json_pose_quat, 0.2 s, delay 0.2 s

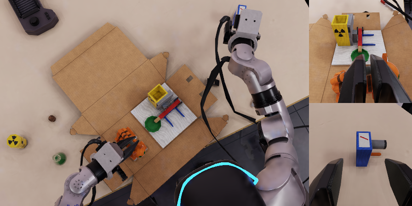R 402 -313 70, 71 -48 -51, -55 -83 0, 53. L 224 77 97, 28 -89 -35, -96 -29 -3, 8. Camera 123 67 918, 20 -9 -98, -41 -91 0
{"right": {"position": [0.402, -0.313, 0.070], "rotation": [0.144, 0.833, -0.251, 0.472], "gripper": 0.053}, "left": {"position": [0.224, 0.077, 0.097], "rotation": [0.330, 0.653, -0.496, 0.467], "gripper": 0.008}}

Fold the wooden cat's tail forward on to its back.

{"right": {"position": [0.403, -0.313, 0.070], "rotation": [0.143, 0.833, -0.251, 0.472], "gripper": 0.054}, "left": {"position": [0.237, 0.088, 0.072], "rotation": [0.327, 0.678, -0.488, 0.442], "gripper": 0.007}}
